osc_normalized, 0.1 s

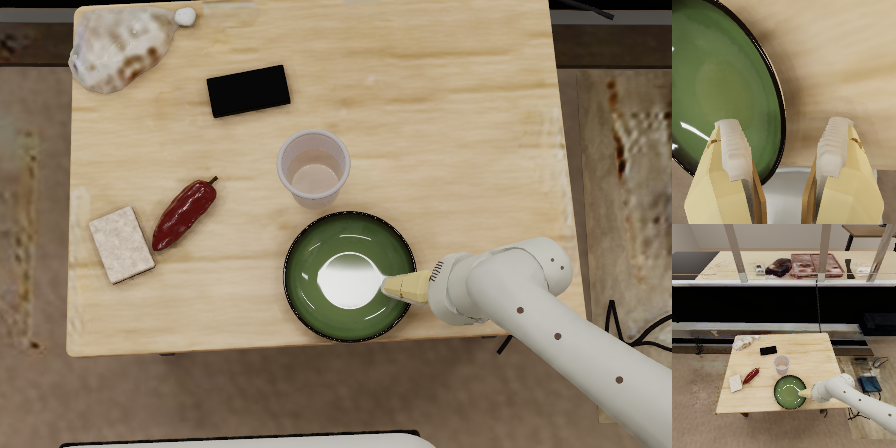R 388 -156 45, 11 41 -91, -24 -87 -42, 74. Camera 162 -34 1355, 25 -1 -97, -4 -100 0

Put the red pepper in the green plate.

[-0.003, -0.015, 0.034, 0.000, 0.000, 0.000, -0.01]
